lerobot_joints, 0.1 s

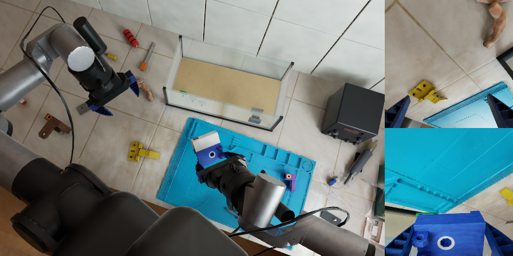R joints -87 -51 86 -128 127 -45 -39, 295 76 109, 17 53 -83, -88 46 11, 78. L joints 17 81 23 -109 101 85 8, 256 389 116, 4 -32 -95, 96 -25 13, 93. Camera 127 12 1055, 21 17 -96, 64 -77 0
{"right_j1.pos": -87.1, "right_j2.pos": -50.6, "right_j3.pos": 86.2, "right_j4.pos": -127.7, "right_j5.pos": 126.6, "right_j6.pos": -45.1, "right_j7.pos": -39.0, "right_grip.pos": 76, "left_j1.pos": 17.4, "left_j2.pos": 81.4, "left_j3.pos": 22.6, "left_j4.pos": -109.2, "left_j5.pos": 101.4, "left_j6.pos": 85.3, "left_j7.pos": 8.0, "left_grip.pos": 91}

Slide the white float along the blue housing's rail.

{"right_j1.pos": -87.1, "right_j2.pos": -50.6, "right_j3.pos": 86.2, "right_j4.pos": -127.7, "right_j5.pos": 126.6, "right_j6.pos": -45.1, "right_j7.pos": -39.0, "right_grip.pos": 36, "left_j1.pos": 28.3, "left_j2.pos": 82.0, "left_j3.pos": 31.8, "left_j4.pos": -108.9, "left_j5.pos": 99.9, "left_j6.pos": 85.1, "left_j7.pos": 11.6, "left_grip.pos": 90}
